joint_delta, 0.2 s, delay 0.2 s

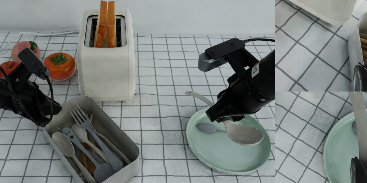R joints 19 97 -70 8 42 -16, 375 -138 127, 34 22 -91, 54 -84 0, 9. L joints 3 115 -69 -65 39 104, 452 199 56, 41 -53 -74, -79 -62 1, 2. Camera 12 30 520, 73 -2 -68, -1 -100 2

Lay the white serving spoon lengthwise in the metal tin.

R694600392368457729491 L500500500500500500498
